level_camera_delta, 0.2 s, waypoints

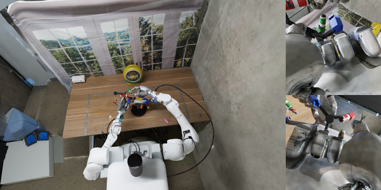R -103 1006 673, -93 8 -35, 30 -37 -88, 24, tips -36 -148 237, -34 -180 237, -11 -149 138, 8 -150 135, 27 -154 126. L -169 1072 685, 44 -83 35, 30 50 81, 26, tips -53 149 232, -52 184 232, -27 152 133, -6 155 129, 17 164 122. Camera 1406, -1 84 55, 100 1 0

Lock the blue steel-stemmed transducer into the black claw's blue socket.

R537506500500508496505t500501500i500499500r500500500 L500500500500500500474t500500500r500500500
